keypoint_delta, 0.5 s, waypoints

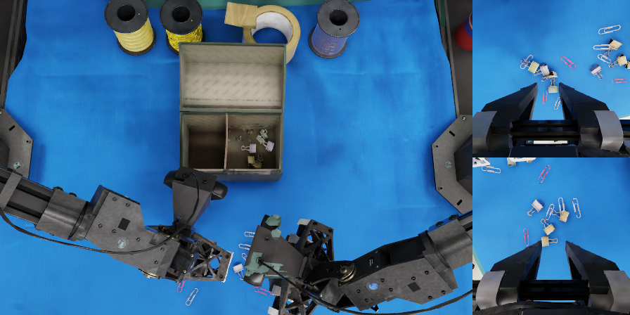R 83 720 -17, -37 92 9, 35 5 93, 27. L -62 723 4, 10 99 1, 95 -9 -28, 27. Camera 781, 2 97 23, 100 -2 0

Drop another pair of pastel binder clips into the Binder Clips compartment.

R492521489515508497512503508 L510521491481505521469496478
